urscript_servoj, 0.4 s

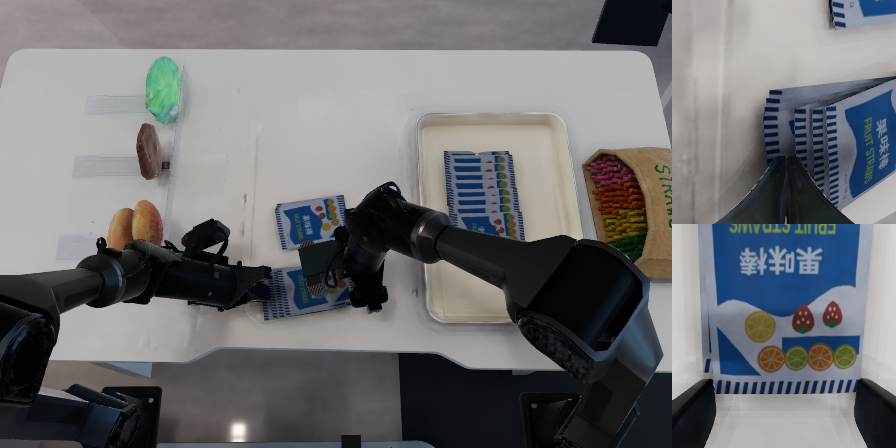R joints 50 112 -67 6 48 -57, 218 -16 20, -4 10 -99, 97 23 -1, 72. L joints -18 92 -23 -78 32 46, 190 127 19, 9 -57 -81, 11 -81 58, 0. Camera -25 -1 857, 36 2 -93, 1 -100 -1
servoj([0.8686, 1.9475, -1.1761, 0.1053, 0.8340, -0.9921]) # right
rq_move(71) # right
servoj([-0.3132, 1.6045, -0.3952, -1.3696, 0.5624, 0.7986]) # left
rq_move(255) # left

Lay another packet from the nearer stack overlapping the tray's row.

servoj([0.8521, 1.8991, -1.1742, 0.1002, 0.8824, -0.9940]) # right
rq_move(86) # right
servoj([-0.3206, 1.6128, -0.3978, -1.3371, 0.5524, 0.7696]) # left
